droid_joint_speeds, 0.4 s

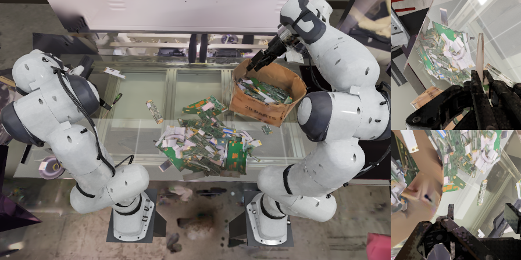R joints -28 7 24 -106 32 96 -49, 535 -213 336, -19 59 -79, -51 63 59, 69. L joints 23 12 12 -118 -28 86 82, 394 434 218, -25 -70 -66, 53 48 -70, 11. Camera -179 24 1129, 46 1 -89, 2 -100 0

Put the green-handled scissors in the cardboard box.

[0.11, -0.12, 0.10, -0.42, 0.88, 0.09, 0.15, 0.14, -0.06, -0.16, -0.05, -0.24, -0.53, -0.33, -0.48, 1.00]
